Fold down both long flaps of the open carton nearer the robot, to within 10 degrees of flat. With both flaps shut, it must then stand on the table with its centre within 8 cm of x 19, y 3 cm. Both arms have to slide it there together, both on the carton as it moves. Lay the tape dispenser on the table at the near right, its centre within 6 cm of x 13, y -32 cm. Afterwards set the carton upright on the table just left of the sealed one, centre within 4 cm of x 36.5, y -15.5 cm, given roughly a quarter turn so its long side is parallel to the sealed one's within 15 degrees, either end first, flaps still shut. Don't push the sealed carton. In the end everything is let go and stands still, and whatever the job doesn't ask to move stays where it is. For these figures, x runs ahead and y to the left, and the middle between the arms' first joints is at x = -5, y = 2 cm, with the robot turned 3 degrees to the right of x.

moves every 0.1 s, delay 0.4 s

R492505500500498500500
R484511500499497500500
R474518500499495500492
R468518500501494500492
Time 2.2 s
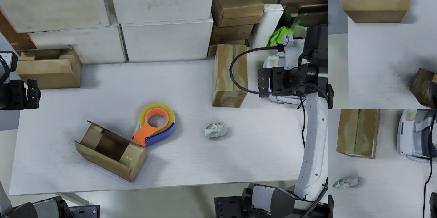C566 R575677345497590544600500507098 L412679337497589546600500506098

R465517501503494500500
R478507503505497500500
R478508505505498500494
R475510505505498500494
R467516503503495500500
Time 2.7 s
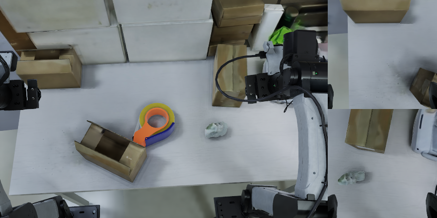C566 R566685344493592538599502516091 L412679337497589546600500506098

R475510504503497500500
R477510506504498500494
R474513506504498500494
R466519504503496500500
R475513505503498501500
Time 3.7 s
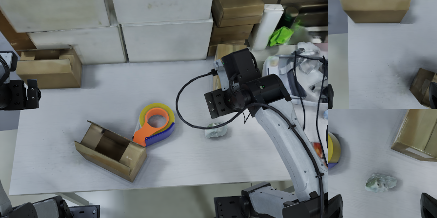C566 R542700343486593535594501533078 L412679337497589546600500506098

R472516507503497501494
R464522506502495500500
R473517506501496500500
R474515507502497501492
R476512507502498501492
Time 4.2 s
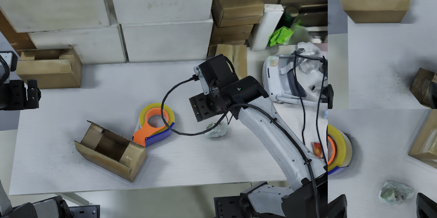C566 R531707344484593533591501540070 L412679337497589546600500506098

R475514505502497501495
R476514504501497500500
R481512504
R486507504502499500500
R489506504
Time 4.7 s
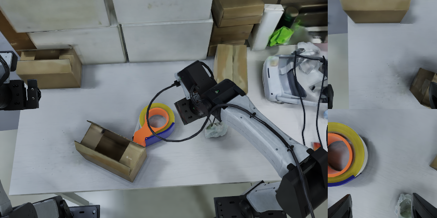C566 R520715344482593531588501548061 L412679337497589546600500506098

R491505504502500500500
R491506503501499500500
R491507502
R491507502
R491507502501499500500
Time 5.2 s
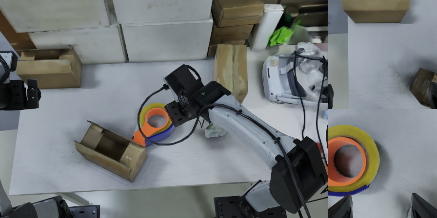C566 R514719344481593530586501551060 L412679337497589546600500506098

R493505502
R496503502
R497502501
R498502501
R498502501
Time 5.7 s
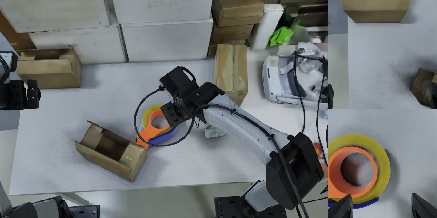C566 R511721345480593530585501553060 L412679337497589546600500506098

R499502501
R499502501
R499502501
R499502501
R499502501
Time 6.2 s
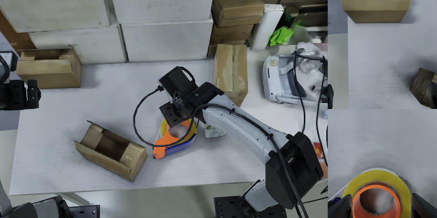C566 R511721345480593530585501553060 L412679337497589546600500506098

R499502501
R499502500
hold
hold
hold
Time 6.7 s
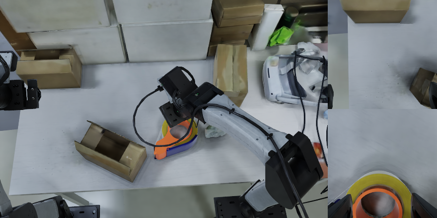C566 R510721345480593530585501553060 L412679337497589546600500506098

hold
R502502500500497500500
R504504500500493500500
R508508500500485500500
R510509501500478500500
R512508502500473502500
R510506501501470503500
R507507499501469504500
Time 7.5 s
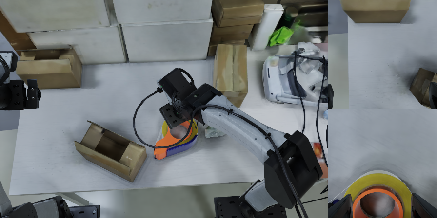C566 R511723344480593530583500555060 L412679337497589546600500506098

R504508498502468504500
R499515499502474504500
R496522499502480504500
R493525500501487504500
R493524501500492504500
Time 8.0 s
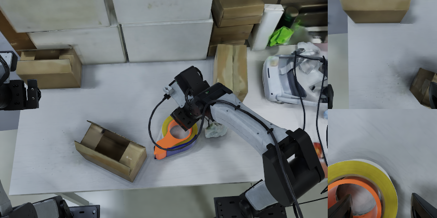C566 R518730345476595521566500575060 L412679337497589546600500506098

R493512504501495505493
R493503504502496505493
R494497503501497504486
R496497502500497504486
R497497500499497503486
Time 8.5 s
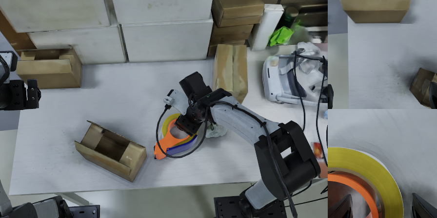C566 R518740344472595517552500585059 L412679337497589546600500506098

R497498500499497503486
R497498499499498503486
R497498499499498503487
R497498500499499503493
R497498500499499503493
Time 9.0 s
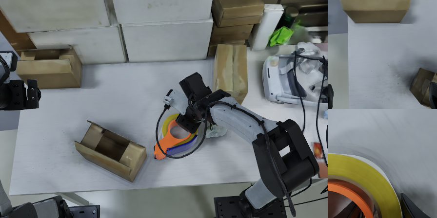C566 R518741345471594518551499586036 L412679337497589546600500506098

R497496500499499503493
R497495500499499503490
R497485500499499503490
R497475500499499503490
R497470500499499503490
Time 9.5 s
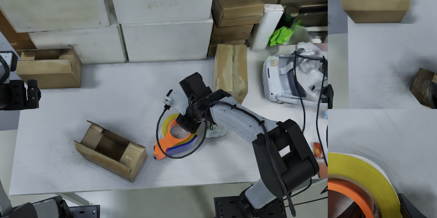C566 R518741345470594518551499586034 L412679337497589546600500506098

R496466500500499504490
R495469502501499504490
R495473502502499505490
R495477502502499505490
R495478503503499505490
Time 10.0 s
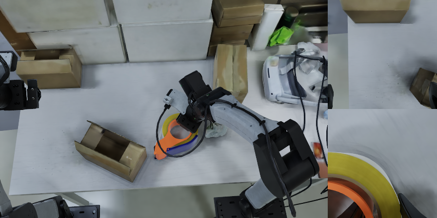C566 R518739344472595516551501586033 L412679337497589546600500506098

R494478503503499506490
R494478504503499506490
R494478504503499506490
R494478504503499506490
R494478504503499506490
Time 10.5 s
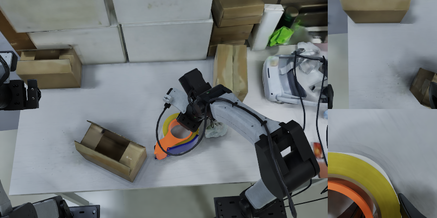C566 R518737344473595514551502586033 L412679337497589546600500506098

R494478504503499506490
R494480504503499506490
R494486503502499505490
R496494500500498503490
R497499498
R497500499
R497499499
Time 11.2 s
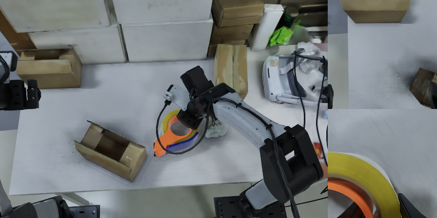C566 R518733345470594518551500586033 L412679337497589546600500506098

R496499500
R496499500
R496499500
R496499500
R496499500
R497499500
R498500500
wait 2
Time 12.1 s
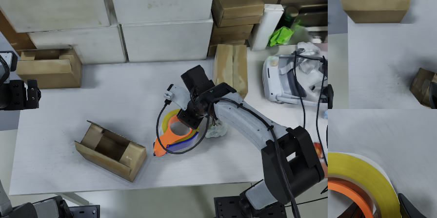C566 R518732345469594517550501586033 L412679337497589546600500506098

hold
R500494500500502500490
R499487501500503500490
R500469501500506500490
R500454500500510500490
R513452497500510500490
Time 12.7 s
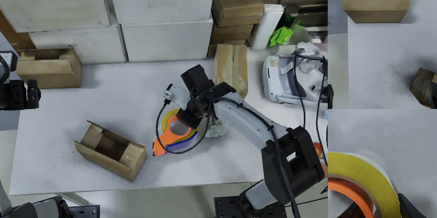C566 R517731345468593517549501587033 L412679337497589546600500506098

R526458494500509499490
R541478488498506497490
R550493487496503496490
R547500487497499496490
R544504486497496497490
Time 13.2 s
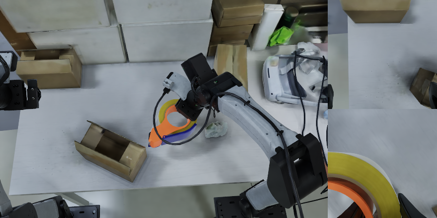C566 R516717347466592521554501584033 L412679337497589546600500506098

R542507483497493498490
R540507484497493499490
R540507483497492500490
R539506483497491500490
R537506482496491500490
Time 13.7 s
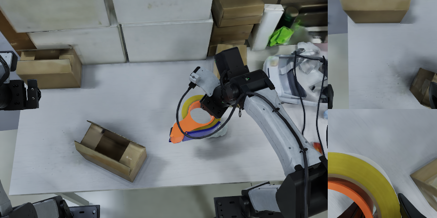C566 R535711346469592524560500580033 L412679337497589546600500506098

R537507481496491500490
R536506481496490501490
R535505482497490501490
R534509483496491502490
R532514485496491502490
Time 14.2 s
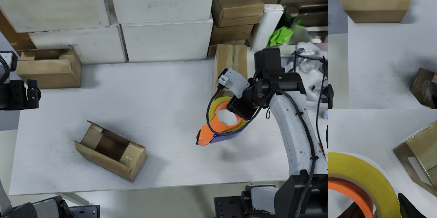C566 R553710344469592523558499582033 L412679337497589546600500506098

R526516487495492502490
R522526488495492502490
R519534488495494503490
R517539487494495503490
R516545488494496503490
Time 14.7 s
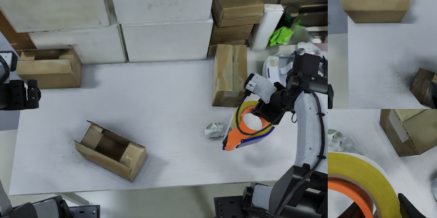C566 R571712342469592524554496584033 L412679337497589546600500506098

R516546490495497502490
R513542491496497502490
R509542491496498502490
R504542491496498502490
R499539490495498503490
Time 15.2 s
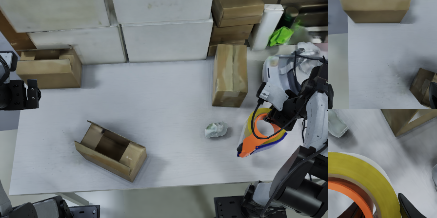C566 R581722340469592522551497586033 L412679337497589546600500506098

R496535490495499503490
R495526491495499503490
R494521490495499503490
R493516488494500503505
R492514486493500504500
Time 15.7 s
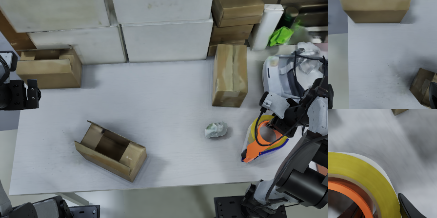C566 R587734340469593522550496586033 L412679337497589546600500506098

R491511484492500504515
R491508484492500505515
R491497484492500504516
R492487484492500504507
R495471483492500503510
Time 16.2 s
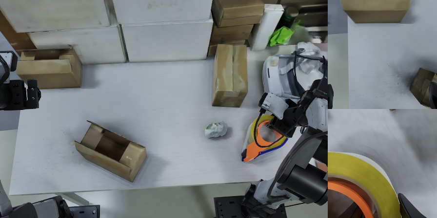C566 R587737342470592524550493587035 L412679337497589546600500506098

R496461481492500503507
R500454476491500503496
R501453471490500504494
R499465469489499505504
R495477470488498506506
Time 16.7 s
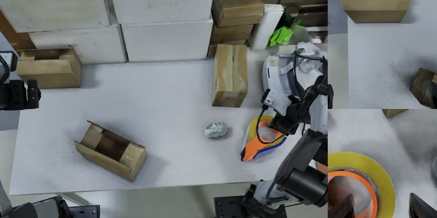C566 R588730343470592525550493586058 L412679337497589546600500506098

R490494473488498506500
R489503477489498506500
R490508480490498505500
R492509483491499504500
R493509485492499504500
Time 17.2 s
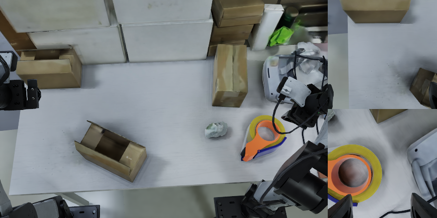C566 R592711341471592527551491586060 L412679337497589546600500506098

R493509486492499503500
R493508487492499503500
R493509487492499503500
R493509487492499503500
R494509487492500503500
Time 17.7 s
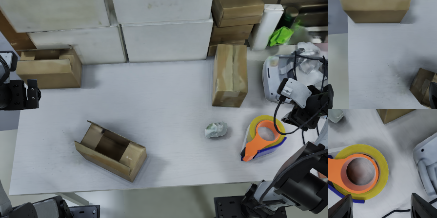C566 R592710339469592524550494586060 L412679337497589546600500506098

R494509487492499503500
R493509487492499503500
R493509487492499503500
R493509487492499503500
R494509487492500503500
R487508485492499503500 L502502499501502500500
R482507484493499503500 L504504498501505500500
R469505481494500503505 L509509496503509500485
R458502477494500503505 L513509495505514500485
R459502478494501504500 L513507495506514500492
R459501479494502504500 L514505497507516500486
R458504479493503505500 L514507498507517499486
R454504478493503505500 L516509497507519499493
